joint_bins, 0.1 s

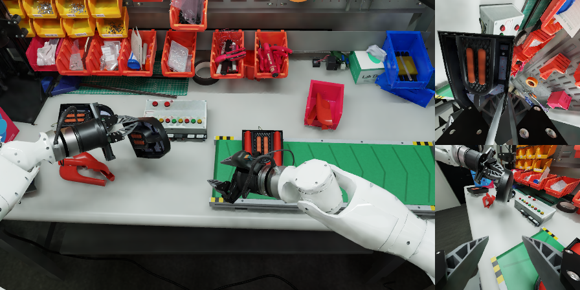R joints -8 -27 7 -119 84 32 2, 464 6 135, 46 72 -52, 84 -54 -1, 60. L joints -33 -36 62 -67 106 48 37, 594 219 194, 52 -82 -25, 70 24 67, 4. Camera -9 -12 965, 56 2 -83, -2 -100 -4

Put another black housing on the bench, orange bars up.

128 128 128 128 128 128 128 188 131 121 124 138 129 131 141 0
